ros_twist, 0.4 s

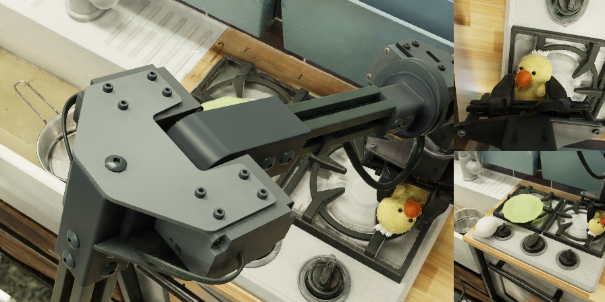R 333 -129 52, -1 1 -100, -11 99 2, 32. Camera -6 -142 598, 46 27 -84, 51 -86 0

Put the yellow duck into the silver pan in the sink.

twist: {linear: {x: -0.023, y: 0.139, z: 0.043}, angular: {x: -0.01, y: -0.02, z: -0.46}}
gripper: {position: 0.025}
